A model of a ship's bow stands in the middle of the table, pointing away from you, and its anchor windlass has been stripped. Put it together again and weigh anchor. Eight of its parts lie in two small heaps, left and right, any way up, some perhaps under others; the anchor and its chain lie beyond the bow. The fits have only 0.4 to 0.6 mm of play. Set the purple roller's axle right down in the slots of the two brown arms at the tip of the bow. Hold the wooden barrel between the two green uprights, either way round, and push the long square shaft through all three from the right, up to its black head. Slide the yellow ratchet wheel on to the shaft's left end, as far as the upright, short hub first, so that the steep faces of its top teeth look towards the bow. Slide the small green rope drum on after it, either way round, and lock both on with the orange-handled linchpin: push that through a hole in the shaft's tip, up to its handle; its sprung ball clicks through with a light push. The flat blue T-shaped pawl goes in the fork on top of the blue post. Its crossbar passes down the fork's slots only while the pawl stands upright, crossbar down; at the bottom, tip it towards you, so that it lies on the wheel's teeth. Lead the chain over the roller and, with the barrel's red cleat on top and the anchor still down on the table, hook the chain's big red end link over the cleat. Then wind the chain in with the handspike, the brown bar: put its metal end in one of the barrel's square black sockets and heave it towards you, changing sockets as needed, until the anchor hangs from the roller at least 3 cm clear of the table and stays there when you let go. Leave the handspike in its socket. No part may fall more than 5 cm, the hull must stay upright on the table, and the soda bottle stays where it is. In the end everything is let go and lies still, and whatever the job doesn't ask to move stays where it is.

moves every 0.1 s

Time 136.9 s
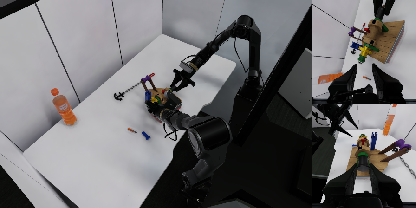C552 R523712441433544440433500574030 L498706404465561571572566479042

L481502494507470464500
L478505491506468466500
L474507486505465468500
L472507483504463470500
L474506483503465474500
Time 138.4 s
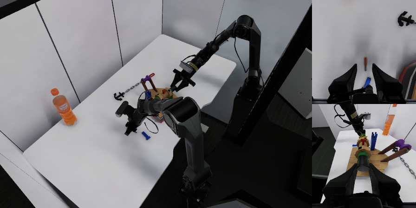C552 R523712441433544440433500574030 L469727394463591518544500590042

L500499504
L501498504
L501499503
L502499503
L502499502
L501499502
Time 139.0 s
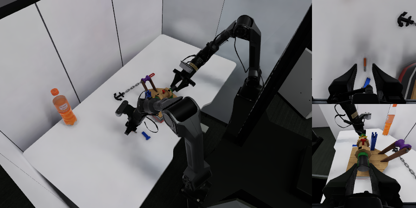C552 R523712441433544440433500574030 L469726395463591518544500590042

hold
hold
hold
hold
L495512502500500500483
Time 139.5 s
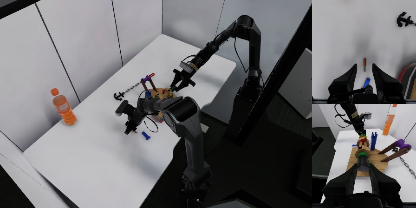C552 R523712441433544440433500574030 L469727395463591518544501590038

L490524504500500500483
L488527506501500500491
L487522507
L488513505
L490508504
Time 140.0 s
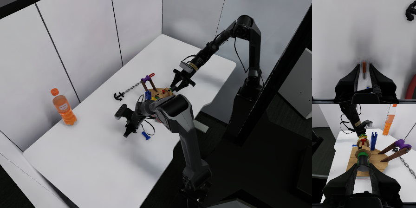C552 R523712441433544440433500574030 L467736397464592517545501589026

L493503503
L495501502
L495499502
L495499502
L496499501
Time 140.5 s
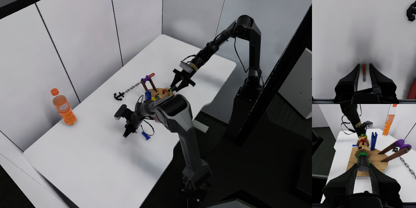C552 R523712441433544440433500574030 L466737397464592517545501589026

L496499501
L497499501
L498499500
hold
hold
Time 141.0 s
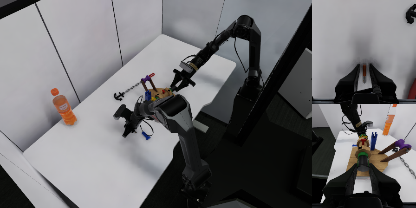C552 R523712441433544440433500574030 L465736398463591519545500589026

L500500500500500500474
L500500500500500500474
L500500500500500500489
L500500500500500500493
L500500500500500500493
L500500500500500500493
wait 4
L493484494
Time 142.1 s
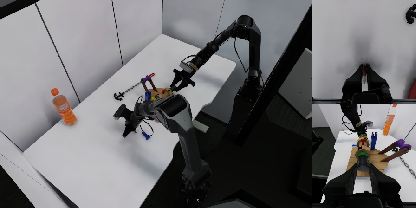C552 R523712441433544440433500574030 L465736397463591519545500589008

L486468489
L489458507500505497493
L496455527501508493493
L513461548503514488493
L526467560505519485493
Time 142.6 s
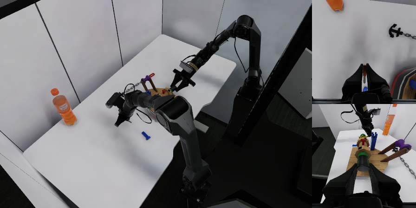C552 R523712441433544440433500574030 L461720406470592525552494585008

L538473564507523484493
L545475563508525483493
L545479542507521486493
L542483523505516490493
L531491506503509494493
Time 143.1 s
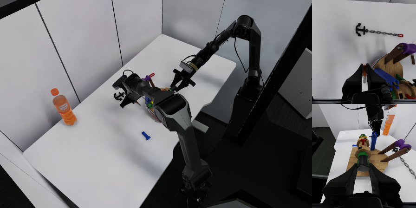C552 R523712441433544440433500574030 L474712425494592538570477568008

L522493499502505497493
L515495498501503498493
L510496500
L508496502
L508497502
L508496502
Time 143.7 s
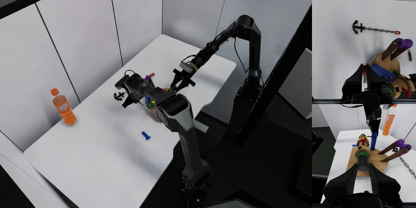C552 R523712441433544440433500574030 L477711424496592539571475566008

L508496502
L506497501
L504498500
L502500499
hold
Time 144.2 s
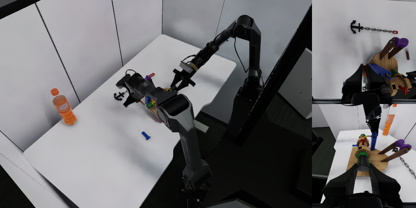C552 R523712441433544440433500574030 L479710424497592540571474565008

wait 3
L502500497499500499493
L504501494
L505501493498500499493
L504500495
L502500497
hold
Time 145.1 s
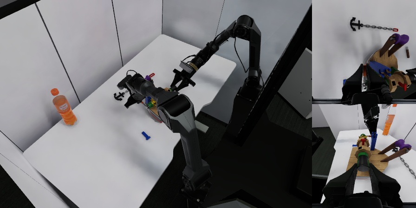C552 R523712441433544440433500574030 L480710423498592539571474565008

hold
hold
hold
L499500499501499501493
L500500498502498502493
L501500498502498502493
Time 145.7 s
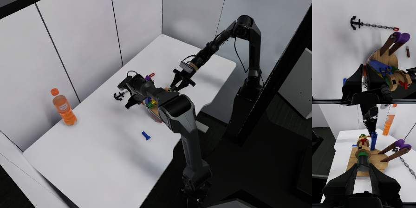C552 R523712441433544440433500574030 L481710422498592539571474566008

L500499499502499502493
L501500499
L501500499
L500501498
L499501496501499501493
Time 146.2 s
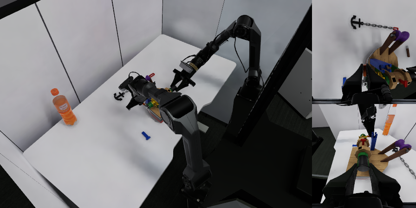C552 R523712441433544440433500574030 L482710420497592539571474566008

L500502497
L502505498
L502504499
L503504499
L503503498
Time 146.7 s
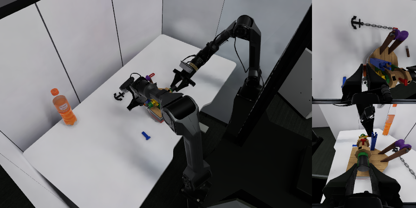C552 R523712441433544440433500574030 L483710420495591541571474566008

L502501497
L500502497
L500503497
L502504497
L505505497
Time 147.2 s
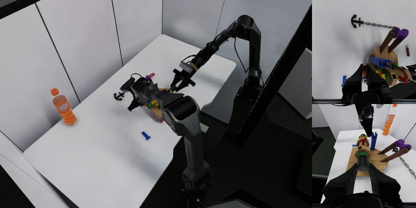C552 R523712441433544440433500574030 L484710418496591540571474566008

L503505499
L503505499
L504506498
L505506497
L500500500
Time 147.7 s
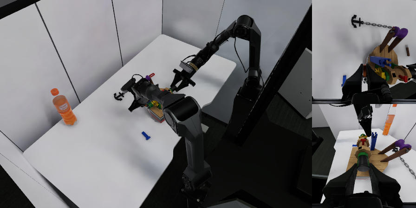C552 R523712441433544440433500574030 L484710418495591541571474566008

L500500500500500500493
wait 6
L501501500500500500523
L500501500500500500523
L500501500500500500516
hold
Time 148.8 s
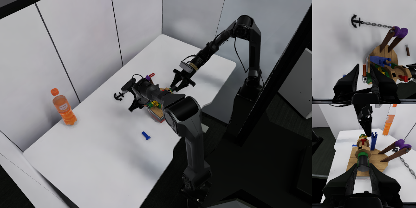C552 R523712441433544440433500574030 L484710418495591541571474566029

hold
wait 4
L500483491499500500500
L501465481498501501500
L501473461491502503500
L499487446484503506500
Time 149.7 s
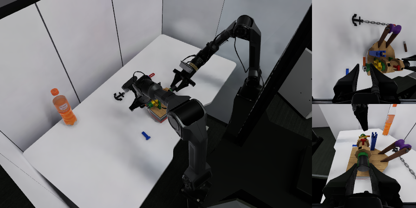C552 R523712441433544440433500574030 L487703413496592539572476565029

L496521442481502507500
L496547444480502506500
L498558454484502505500
L498557465490502505500
L498544477494501504500
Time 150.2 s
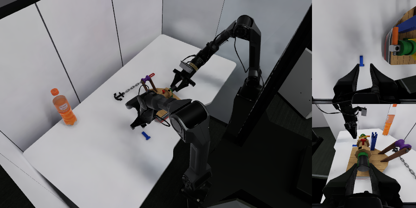C552 R523712441433544440433500574030 L488721391490598515576498565029

L498531486497501503500
L496515494
L495507498
L495503499
L496503499
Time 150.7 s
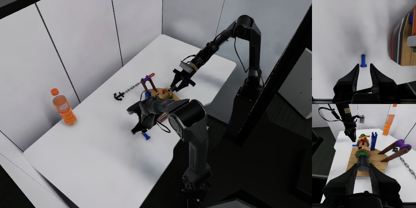C552 R523712441433544440433500574030 L488726389489598514577500564029

L496503499
L496502499
L497502499
L498501499
hold
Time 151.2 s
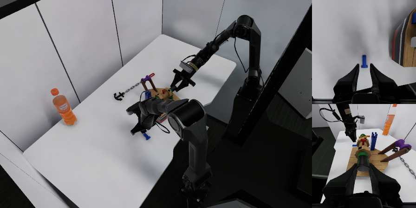C552 R523712441433544440433500574030 L487726388488598513577500564029

hold
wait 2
L498513501
L497526502500499500500
L496529503
L497526504
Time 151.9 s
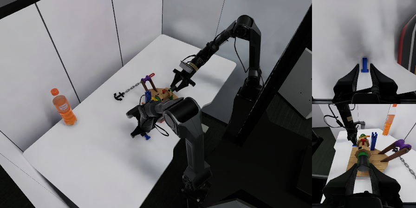C552 R523712441433544440433500574030 L487734389489599513576501565029

L497516503
L498510503
L499505502
L499502501
hold
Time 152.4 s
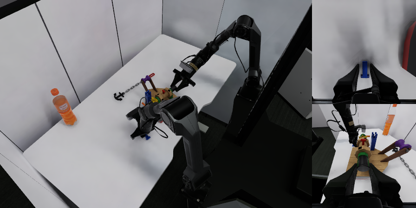C552 R523712441433544440433500574030 L486738389488598513576501565029

hold
hold
L500500500500500500471
L500499500500500500471
L500499500500500500485
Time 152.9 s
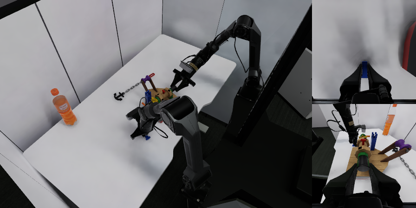C552 R523712441433544440433500574030 L486738389488598513576501565013

L500500500500500500487
L500500500500500500487
L500500500500500500487
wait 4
L501481501500498499490
L501462502500495499490
L499449501500481498490
L497446501500467497490
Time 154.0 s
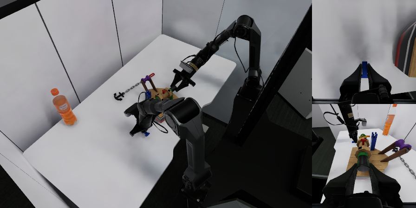C552 R523712441433544440433500574030 L485728390487598512568500573013

L497458499499457496490
L498470497498454496490
L499482497498453497490
L499488497498453499490
L499495499498453500490
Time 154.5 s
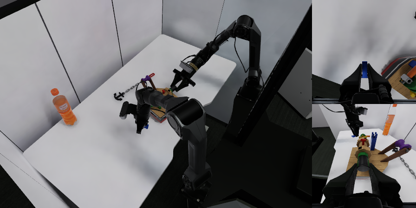C552 R523712441433544440433500574030 L482718389486599502510500600013

L498502499498453500490
L498513500498453501490
L498521502499454503490
L500535502499459503490
L501546502500464503490
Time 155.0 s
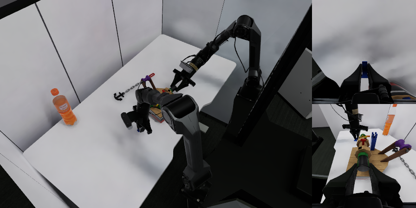C552 R523712441433544440433500574030 L480727388487599489449502586013

L501541503501478502490
L502532503501490501490
L502518502
L501509501
L501504500
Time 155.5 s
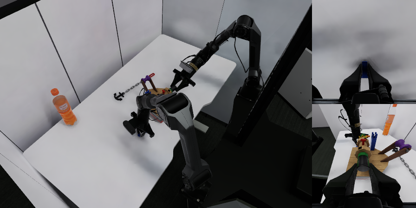C552 R523712441433544440433500574030 L479738389486598489437500578013

L501501500
L502501499
L502501499
L502501499
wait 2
L501500500499500500514
L501500500499499500508
L501500500499499500506
